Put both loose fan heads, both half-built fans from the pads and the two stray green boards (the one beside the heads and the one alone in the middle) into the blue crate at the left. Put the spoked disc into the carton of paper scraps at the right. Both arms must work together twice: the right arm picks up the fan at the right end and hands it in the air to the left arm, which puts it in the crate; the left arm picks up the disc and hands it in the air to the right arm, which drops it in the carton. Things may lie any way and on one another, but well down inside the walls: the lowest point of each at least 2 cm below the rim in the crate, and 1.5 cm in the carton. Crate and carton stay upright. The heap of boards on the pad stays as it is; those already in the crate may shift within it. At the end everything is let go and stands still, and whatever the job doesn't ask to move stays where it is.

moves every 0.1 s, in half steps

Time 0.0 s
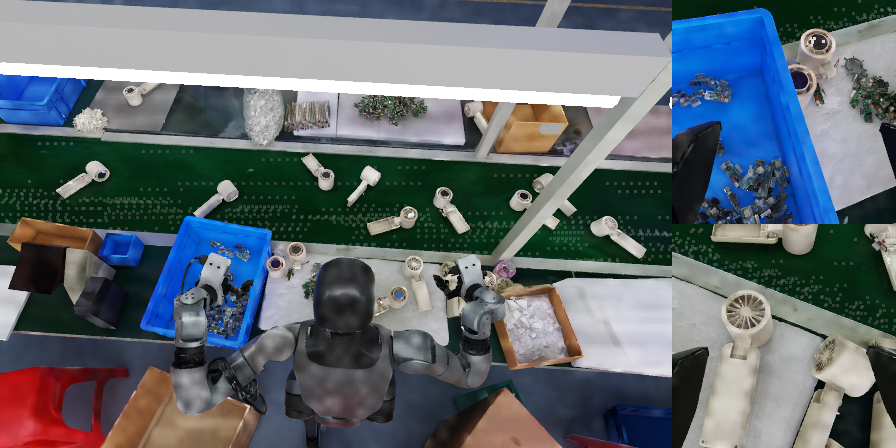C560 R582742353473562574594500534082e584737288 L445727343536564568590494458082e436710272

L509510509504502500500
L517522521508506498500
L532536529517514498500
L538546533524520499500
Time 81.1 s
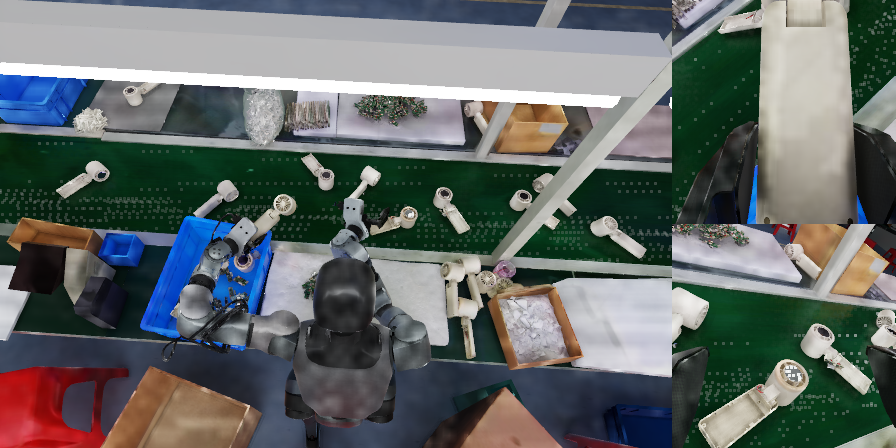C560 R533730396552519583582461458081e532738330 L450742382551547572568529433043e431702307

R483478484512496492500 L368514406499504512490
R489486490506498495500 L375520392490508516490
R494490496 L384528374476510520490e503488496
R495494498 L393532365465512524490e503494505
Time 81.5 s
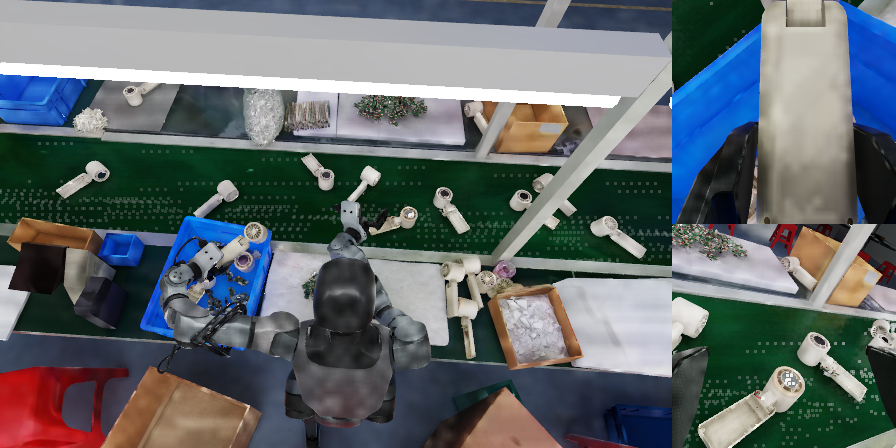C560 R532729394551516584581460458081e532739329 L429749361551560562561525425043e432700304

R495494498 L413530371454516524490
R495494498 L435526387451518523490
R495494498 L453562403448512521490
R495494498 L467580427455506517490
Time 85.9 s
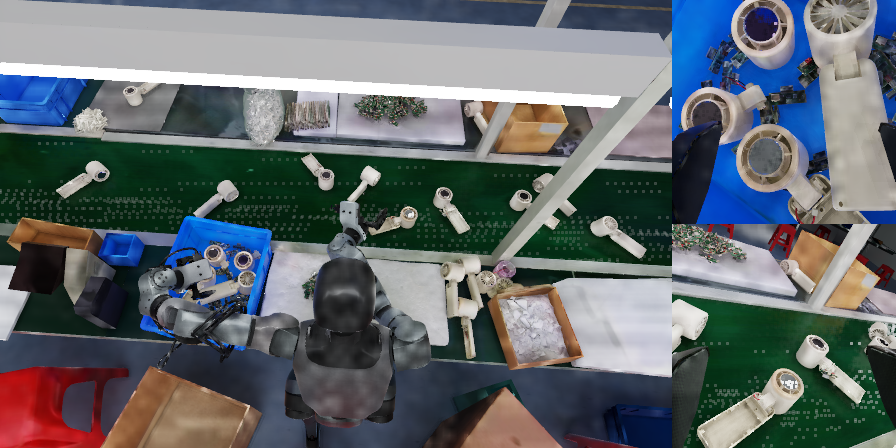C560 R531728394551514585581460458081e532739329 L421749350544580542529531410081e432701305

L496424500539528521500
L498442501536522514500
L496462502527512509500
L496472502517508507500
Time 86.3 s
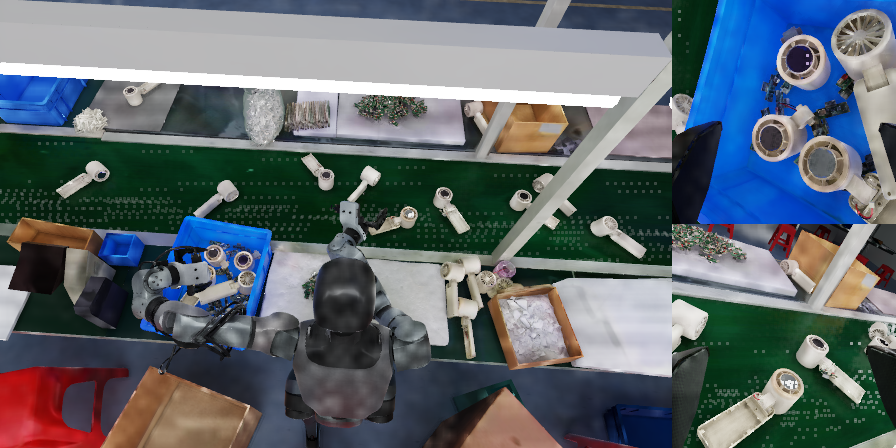C560 R531728394551514585581460458081e532739329 L423738352546572552513552416081e432699303

L492484497507502505500
L489492496
L490500494
L490502494
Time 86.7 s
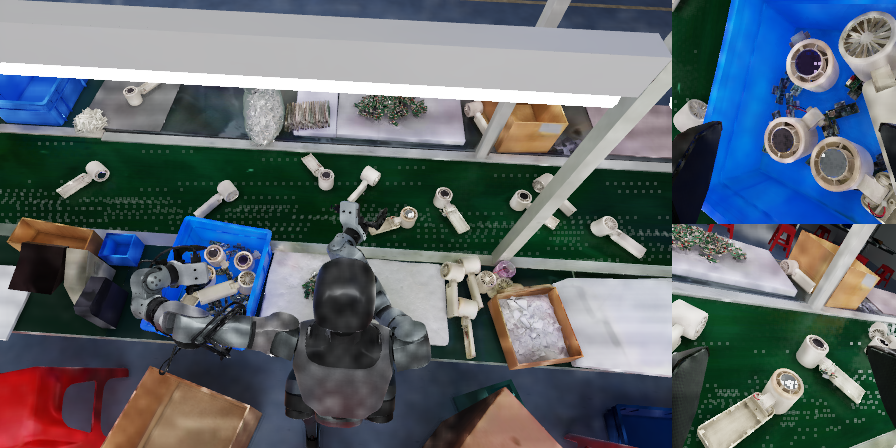C560 R531728394551514585581460458081e532739329 L423736352546571553510555417081e432699303

L490504494
L490502494
L490502494
L490502494
L490502494
L490504494
L490504494
L490504494
L490504494
L490504494
L489504492
L489504492496496502500
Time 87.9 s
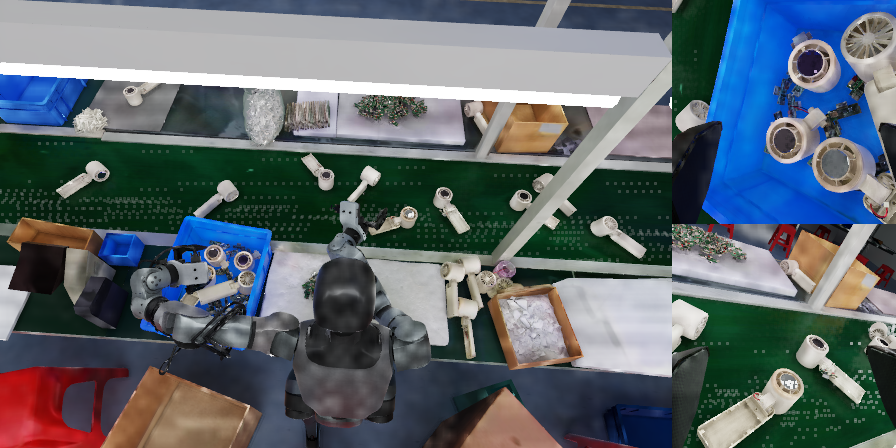C560 R531728394551514585581460458081e532739329 L423736352546571554510556418081e432699303

L489504492496496502500
L490504494
L490504494496496502500
L490504494496496502500
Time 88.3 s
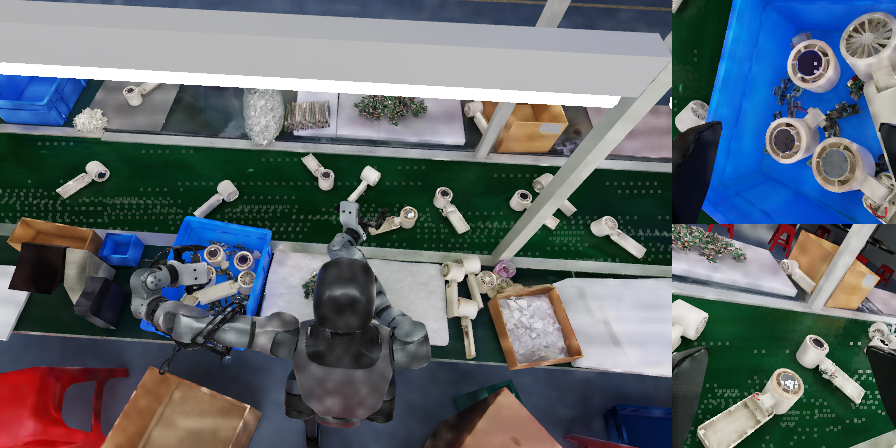C560 R531728394551514585581460458081e532739329 L423736352546571553510556418081e432699303

L490504494496496502500
L490504494496494502500
L490504494496494502500
L492504493
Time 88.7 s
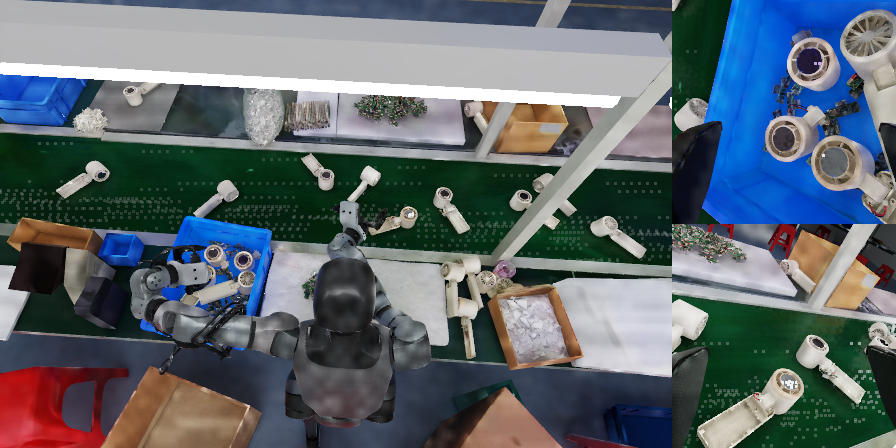C560 R531728394551514585581460458081e532739329 L422736352546571554511556418081e432699303

L493502495
L492502493
L492502493
L493502495
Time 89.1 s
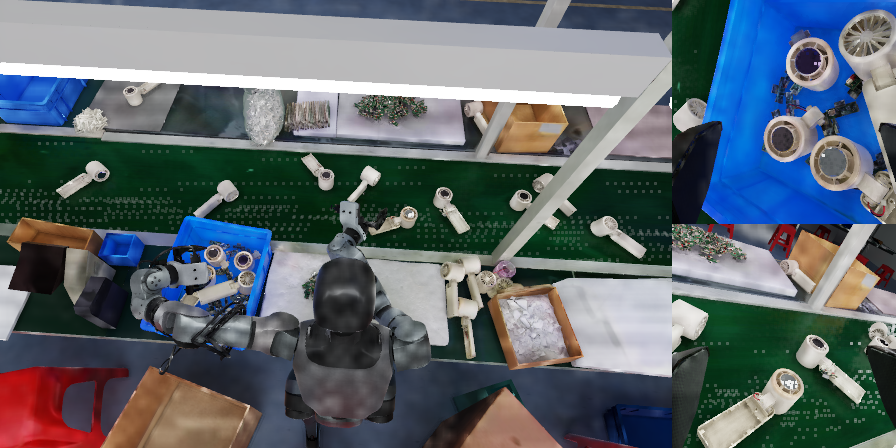C560 R531728394551514585581460458081e532739329 L422737352546571553511555417081e432699303

L493502495
L493502495
L493502495
L492502493
L492502493
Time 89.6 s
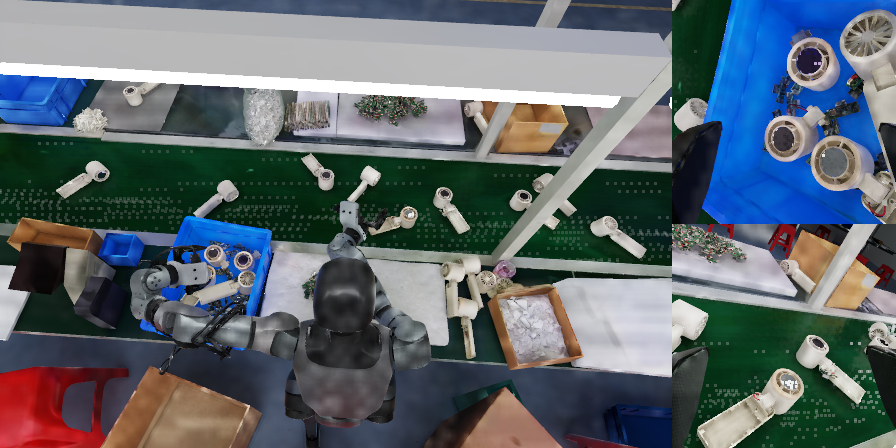C560 R531728394551514585581460458081e532739329 L422737352546571554511555417081e432699303

L493502495
L493502495
L493502495
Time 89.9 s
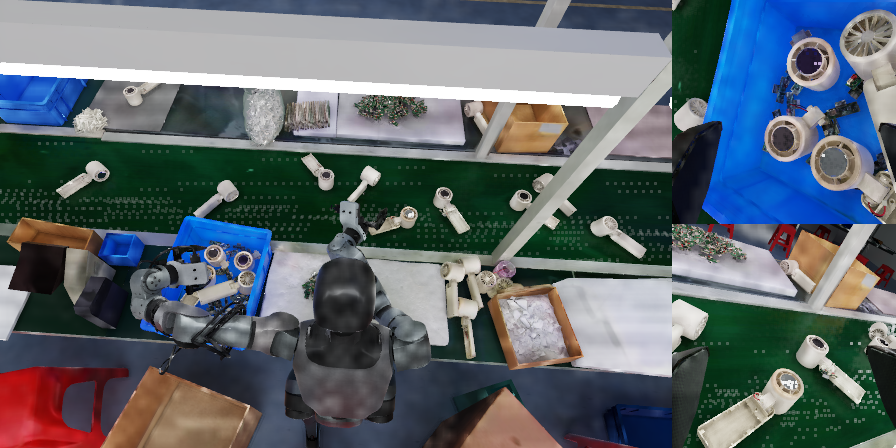C560 R531728394551514585581460458081e532739329 L422737352546571554511555417081e432699303

done
